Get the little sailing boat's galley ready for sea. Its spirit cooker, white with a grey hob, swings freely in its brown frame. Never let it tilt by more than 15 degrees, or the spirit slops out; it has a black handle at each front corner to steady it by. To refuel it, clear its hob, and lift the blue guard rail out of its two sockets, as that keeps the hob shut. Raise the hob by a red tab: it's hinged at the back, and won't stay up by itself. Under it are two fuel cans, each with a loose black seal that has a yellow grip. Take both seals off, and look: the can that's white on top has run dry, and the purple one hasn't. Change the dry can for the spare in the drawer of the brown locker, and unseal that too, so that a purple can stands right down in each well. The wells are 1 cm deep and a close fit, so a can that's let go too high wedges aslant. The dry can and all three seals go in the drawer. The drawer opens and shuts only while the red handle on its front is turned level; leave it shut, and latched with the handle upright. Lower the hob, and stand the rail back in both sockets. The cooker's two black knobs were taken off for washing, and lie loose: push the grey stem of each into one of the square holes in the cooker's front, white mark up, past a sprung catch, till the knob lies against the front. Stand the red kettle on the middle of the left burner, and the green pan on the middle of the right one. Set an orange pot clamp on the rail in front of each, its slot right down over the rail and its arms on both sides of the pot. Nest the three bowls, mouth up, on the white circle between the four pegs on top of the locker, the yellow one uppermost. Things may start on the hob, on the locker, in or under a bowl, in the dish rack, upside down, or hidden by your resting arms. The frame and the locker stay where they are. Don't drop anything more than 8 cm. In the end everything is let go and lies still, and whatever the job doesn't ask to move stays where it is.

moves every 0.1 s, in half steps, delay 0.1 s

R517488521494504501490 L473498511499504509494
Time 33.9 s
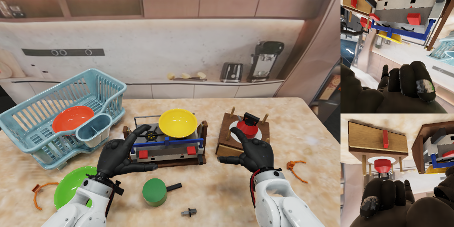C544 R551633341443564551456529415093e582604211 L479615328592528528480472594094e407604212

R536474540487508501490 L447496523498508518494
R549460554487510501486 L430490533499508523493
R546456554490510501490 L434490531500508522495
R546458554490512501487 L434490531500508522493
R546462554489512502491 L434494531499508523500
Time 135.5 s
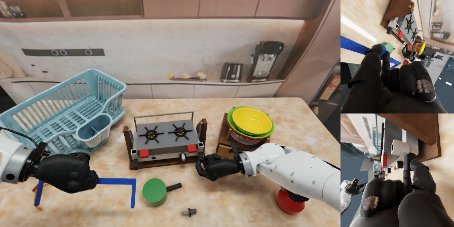C544 R526657344459564566589513543015e592581270 L440620308498597523600502498012e369546235

L493568481476500501494
L499572487476500501494
L502572489475500498494
L506574494477500499494
L508576498477498499494
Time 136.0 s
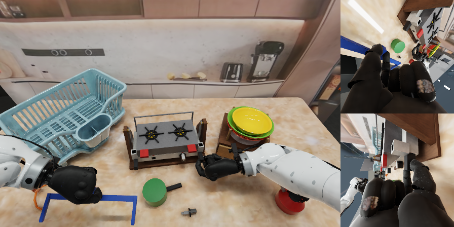C544 R526657344459564566589513543015e592581270 L440637305499600502600501497012e371554244

L512574500477498499494
L504552501484498502494
L506550502486498500494
L509560501483500501494
L511564498483500501494
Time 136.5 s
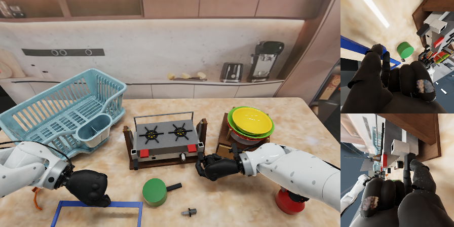C544 R526657344459564566589513543015e592581270 L443652305499599486600500498012e376563253

L504550501487498501494
L500542500492498502494
L501534498
L501530496
L501526496
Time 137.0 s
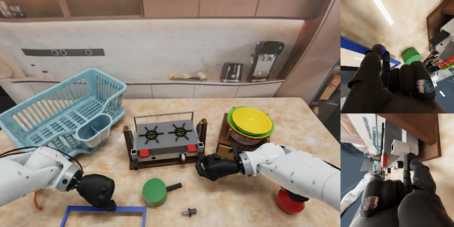C544 R526657344459564566589513543015e592581270 L444662305499598480600501499012e380570259

L501522498
L501516498
L501516498
L502518497
L502518497
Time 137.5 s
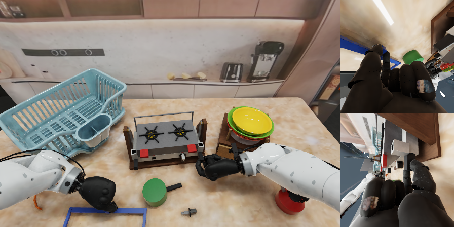C544 R526657344459564566589513543015e592581270 L444665306499598480600501499012e382572260

L501514496
L501508496498500499519
L502504497498502499519
L501504498498502499509
L501504498
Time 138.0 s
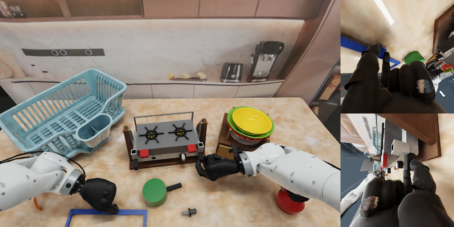C544 R526657344459564566589513543015e592581270 L444667305500598479600500498021e383573260

hold
hold
hold
hold
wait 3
L499462504
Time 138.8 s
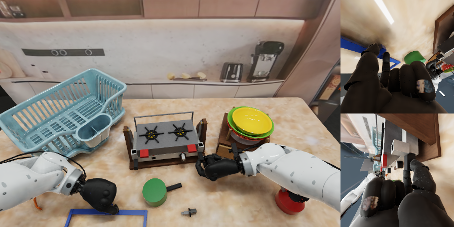C544 R526657344459564566589513543015e592581270 L444667305500598479600500498021e382572260

L502424508
L512422522514498500500
L524442525524498499500
L533462519532498499505
L536472526536496500505
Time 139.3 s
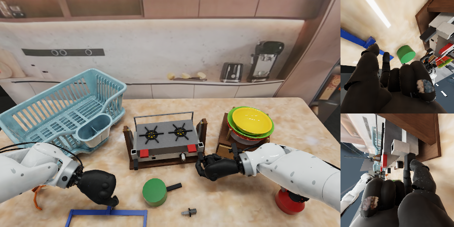C544 R526657344459564566589513543015e592581270 L447654310498600494600502500023e378566256

L537476520536498500506
L536476521536498500505
L536476521536498500505
L536478521536498500500
L536478521536496500505
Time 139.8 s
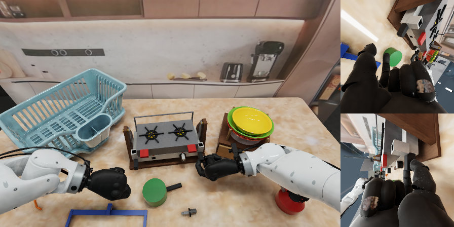C544 R526657344459564566589513543015e592581270 L456649317496596529600503504029e376565252

L535478523535496501500
L535478520535498501505
L536478521536498500500
L540482519534498499505
L538482518536496500500
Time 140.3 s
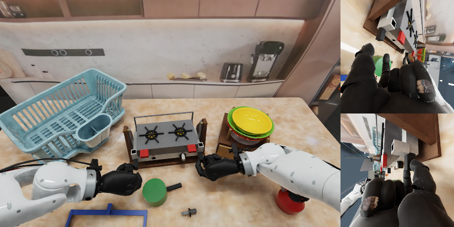C544 R526657344459564566589513543015e592581270 L464644325493580560600503508036e377567252

L535484516532498499505
L530488513524498499500
L522490514521498502500
L513494506512500500500
L508496505508498498500
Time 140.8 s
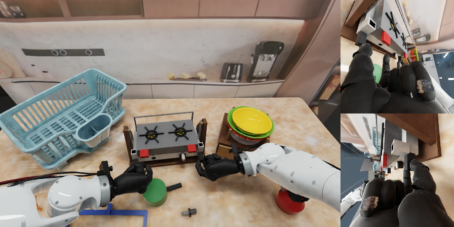C544 R526657344459564566589513543015e592581270 L471640329491564576599501510039e379572253

L509496508510498499500
L513496506512500500500
L510494507512498500500
L510496507509498501500
L510496507510498499500
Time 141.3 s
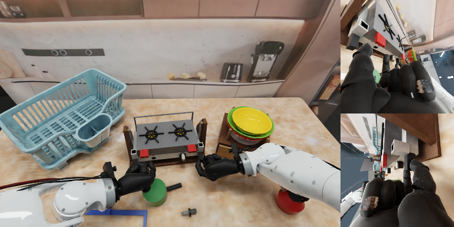C544 R526657344459564566589513543015e592581270 L473639331490556583599500512040e381574254

L506498506507498500500
hold
hold
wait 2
L497506515
L496512528
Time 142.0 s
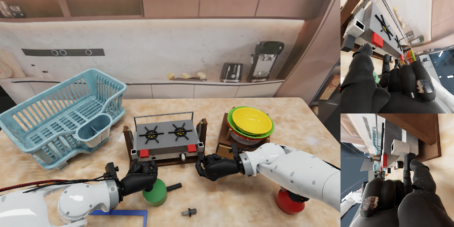C544 R526657344459564566589513543015e592581270 L474640332489553584599500513040e382576255

L496510536
L495506533
L496502528
L496498524
L499496516501502498460
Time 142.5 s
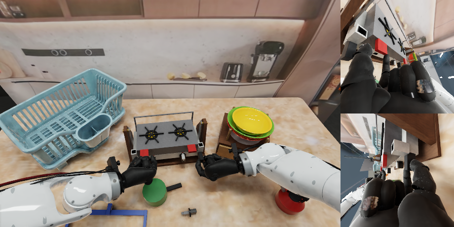C544 R526657344459564566589513543015e592581270 L473642339489553584599501513040e384577258

L500496507501502498460
L498498503500500500478
L501498503500500500478
L501498503500500500478
L499488504497500501490
L499482504493500500490
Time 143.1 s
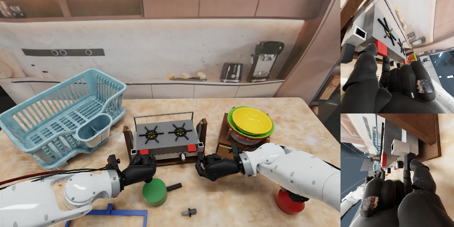C544 R526657344459564566589513543015e592581270 L473642340490555583599500512028e384577258

L499466504489500498490
L500458507485500497490
L501450510482500498490
L498444513481500497490
L498442518482500495490
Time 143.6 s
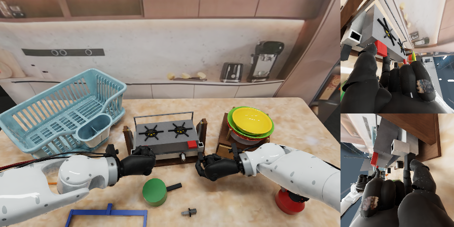C544 R526657344459564566589513543015e592581270 L473633340491569572599501512028e382572260

L497444522483500496490
L497446527482500498490
L497444529482498498490
L495448533481498497490
L496452536481500497490
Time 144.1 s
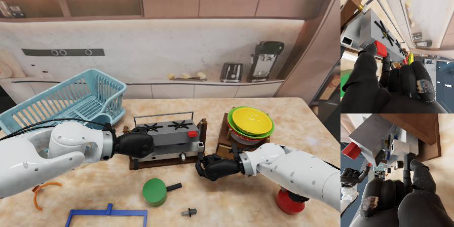C544 R526657344459564566589513543015e592581270 L473622345493582556599500512028e382567264

L494454539482498498490
L494456542483498496490
L493460543482498495490
L494464546481498497490
L493468548479498498490
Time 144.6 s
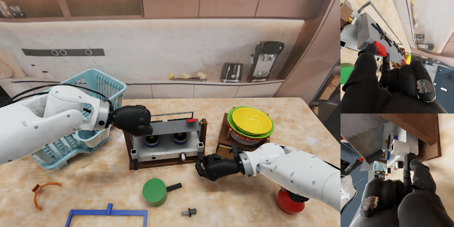C544 R526657344459564566589513543015e592581270 L472611353496592539599500511028e386564271

L493472548479498498490
L493480543482498498490
L495486537485498497490
L495490530487498498490
L496496517493500500490
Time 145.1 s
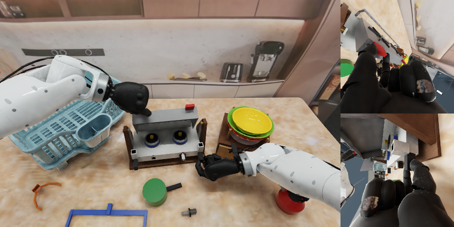C544 R526657344459564566589513543015e592581270 L470605363498597524599499512028e393561280

L498500513494500501490
L498500513493500500490
L497500515493500500490
L498500513493500500490
L498500513493500500490e513478516
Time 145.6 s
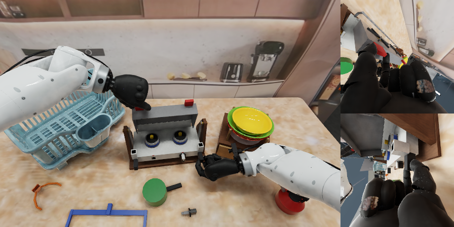C544 R526657344459564566589513543015e592581270 L470604367499598518599499512028e397559284

L497500515493500500490e515476517
L496502509
L498504503
L500504500
L500504500
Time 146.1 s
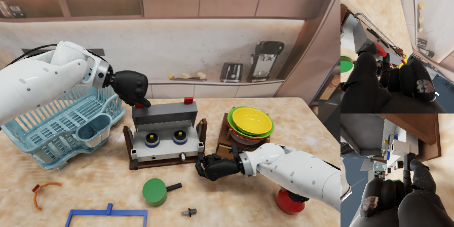C544 R526657344459564566589513543015e592581270 L470604369499599515599499512028e399556287

L501504498
L499504497
L498504499
L500504500
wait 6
R500500500500500500519
R500500500500500500519
R500500500500500500511
hold
R505500503
R505500503
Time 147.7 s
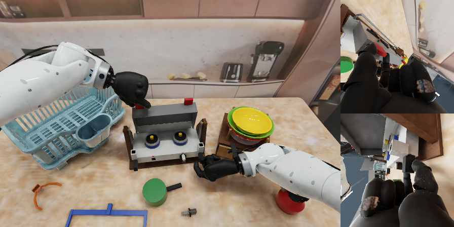C544 R526657344459564565589513544024e593580270 L470605368499599515599500512028e399556287

R503500502
R514468490498502499500
R524436478
R539440485497514498508
R541460496495524497508
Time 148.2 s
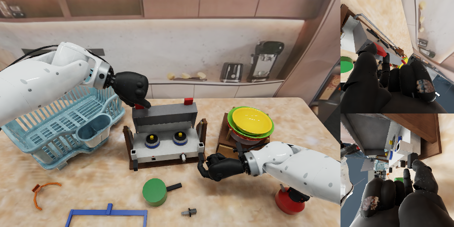C544 R531650341463566566591512539028e600575265 L470604368499599515599500512028e399556287

R546472499493530496511
R551478502492534495508
R552482501492534495511
R551482502492534495509
R551482502492532495511
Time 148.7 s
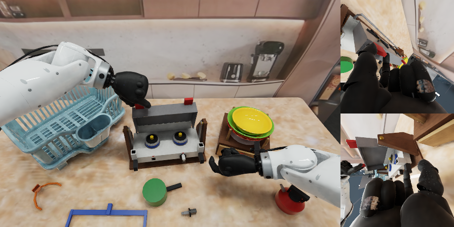C544 R544645342488573568599509508045e610567255 L470604368499599515599500512027e399556287

R549482501492532495508
R531488501495520497500
R523496501498518496506
R531502504496524495506
R529502500493520496500
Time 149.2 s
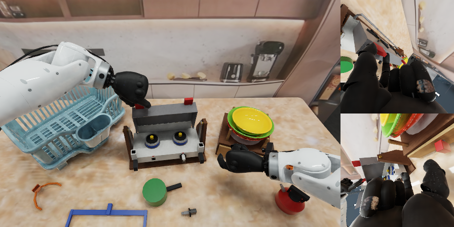C544 R554644343507576564599504484056e614563250 L470604368499599515599500512027e399556287

R519506500495514497500
R513508502497512498500
R512510500498512499500
R511510502498510499500
R510510499497510498500
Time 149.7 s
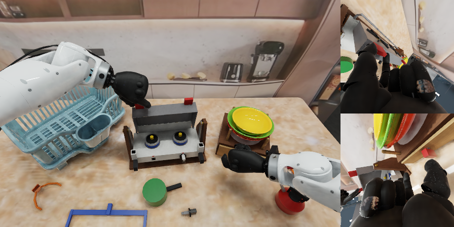C544 R558646343516578561596501473056e615562248 L470604368499599515599500512027e399556287

R510510499497510498500
R506510499498508499500
R504508501
hold
hold
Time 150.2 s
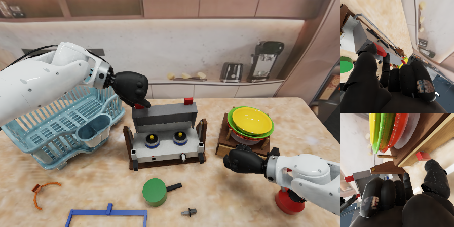C544 R560648343520578559595499468056e614563248 L470604368499599515599500512027e399556287

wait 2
R504504512
R508508527
R513508535
R515506539
R500500529
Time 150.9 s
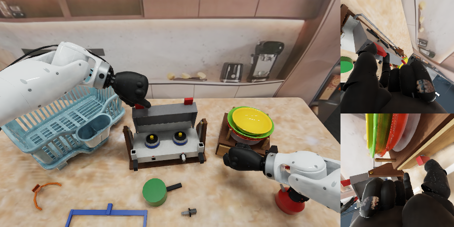C544 R561651348520579558595499468056e613565251 L470604368499599515599500512027e399556287

R485492519
R477490513
R475488512
R473492511
R469496511
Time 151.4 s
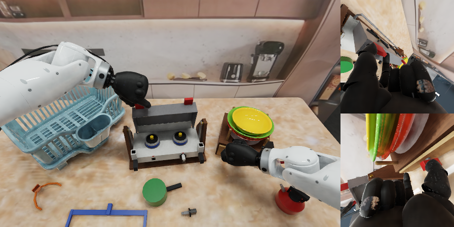C544 R558650351521579558594499467057e611567254 L470604368499599515599500512027e399556287

R471506507
R480512508
R495498504
R506482499
R500500500
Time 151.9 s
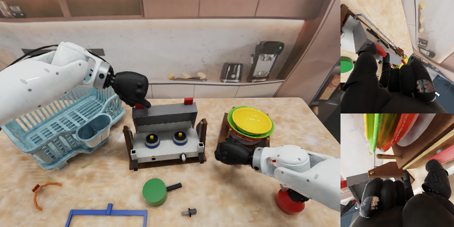C544 R554650352520579558595499468057e610568255 L470604368499599515599500512027e399556287

R500500500
hold
hold
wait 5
R506492502
R509486504
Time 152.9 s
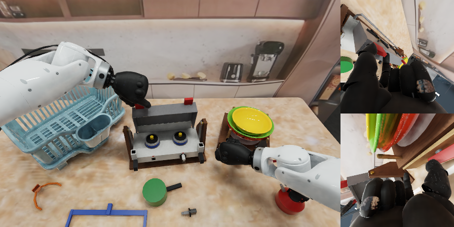C544 R554650352520579558595499468057e611567254 L470604368499599515599500512027e399556287

R529492493
R544500484
R535504487
R529508488
R530506486
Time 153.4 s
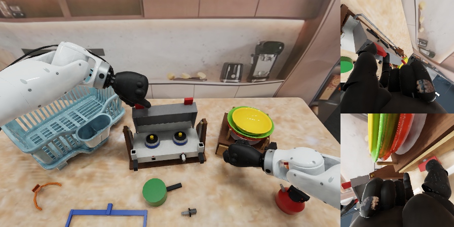C544 R561649349520578559595500468058e613565251 L470604368499599515599500512027e399556287

R536508485
R523506491
R509512497
R503518499
R498520499
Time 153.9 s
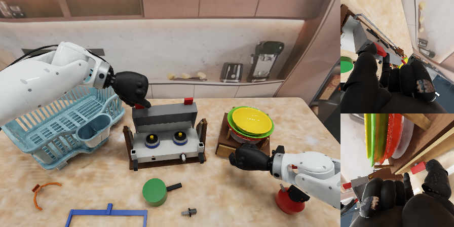C544 R567652347521578559595499467058e613565250 L470604368499599515599500512027e399556287

R496518499
R498510499
R498510499
R499514502
R497516501
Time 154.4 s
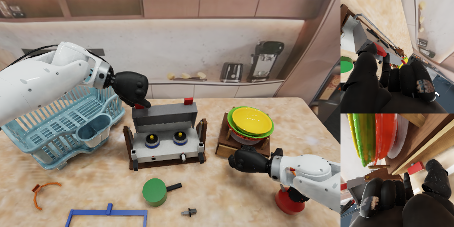C544 R567655347521578559595500467058e613566251 L470604368499599515599500512027e399556287

R498508499499500502460
R498502499499500502460
R501502503500500500464
R501502503500500500464
R502500501498500499464
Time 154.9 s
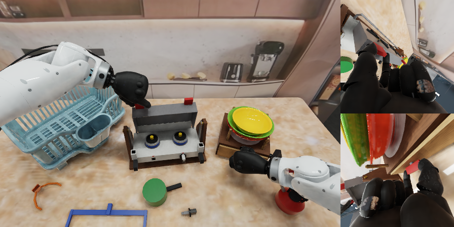C544 R566656347520579558595500468041e612567251 L470604368499599515599500512027e399556287

hold
hold
hold
hold
R497502491
R493502478
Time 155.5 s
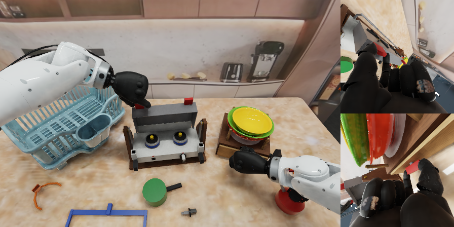C544 R566656347520579558595499468041e613566250 L470604368499599515599500512027e399556287

R483500453
R477500432
R481502442
R480502444
R477500437
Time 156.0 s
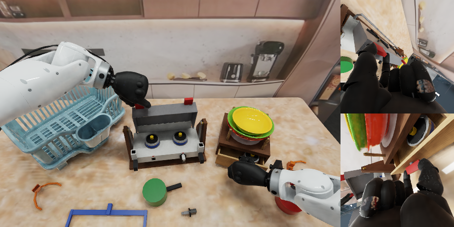C544 R562656335521579558595499468041e615564245 L470604368499599515599500512027e399556287

R481500442
R482502450
R485500457
R486500460
R489500466
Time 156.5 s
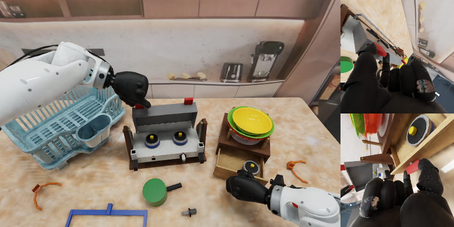C544 R558656323520579558595499468041e617561241 L470604368499599515599500512027e399556287

R492502473
R493502481
R494500484
R493500481
R493500481
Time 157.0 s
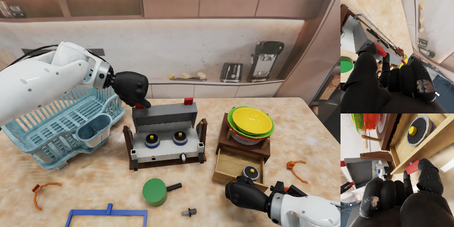C544 R556656319520579558595499468041e618560240 L470604368499599515599500512027e399556287

R493500481
R495500482
R496500488
R499500494
hold
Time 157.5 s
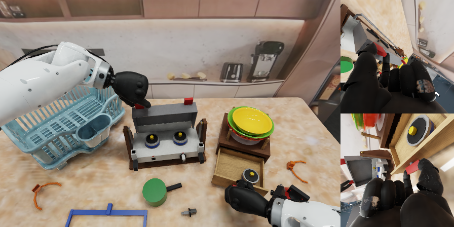C544 R556656317520579558595499468041e618559239 L470604368499599515599500512027e399556287

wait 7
R500500500500500500524
R500500500500500500524
R500500500500500500516
hold
hold
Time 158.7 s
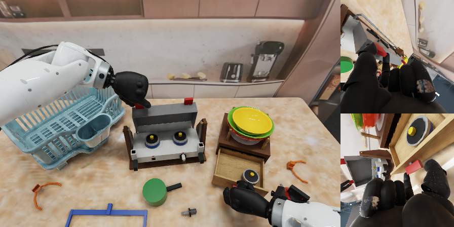C544 R556656316520579558595499468056e618558238 L470604368499599515599500512027e399556287

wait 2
R499476497499502502500
R502452494496502502500
R508442503488506507500
R511444512481510511500
R516454520478510512495
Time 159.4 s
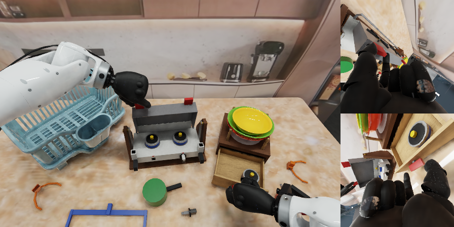C544 R557648314519586547593500463056e620553235 L470604368499599515599500512027e399556287

R520462525479510510495
R526478526482510510481
R530490527483508508483
R531504525483508508484
R524506525485508509490
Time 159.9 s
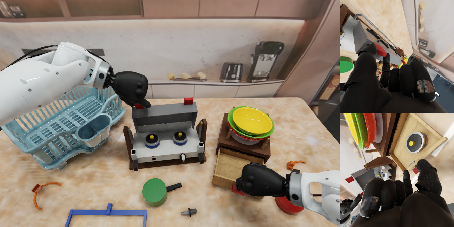C544 R563644318513595528590501456031e620550235 L470604368499599515599500512027e399556287

R518508519487506506500
R513506516491506503500
R509506515492506504500
R508508513492504504500
R508508513492504504500
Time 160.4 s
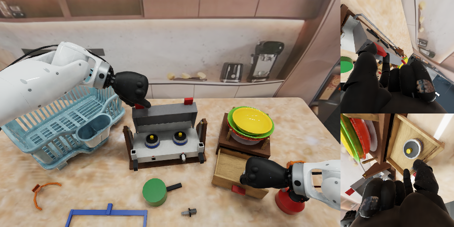C544 R566647321509598517587500452027e619553238 L470604368499599515599500512027e399556287

R508506513492504504500
R508506513493504503500
R505502511
R502498508
R501496506
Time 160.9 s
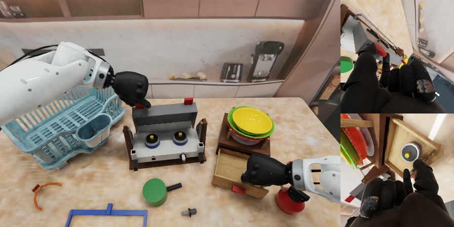C544 R568649322508599511586499449027e619554240 L470604368499599515599500512027e399556287

R499496504
R499498504
R499498504
R499498504
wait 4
R506518513501500503500
R511536527
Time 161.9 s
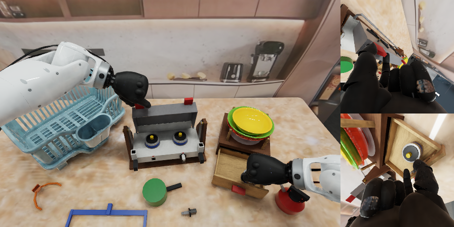C544 R568649324506599512586501450027e618555241 L470604368499599515599500512027e399556287

R515540522502500501500
R512536510
R509526504
R504516501
R502508497498500499489
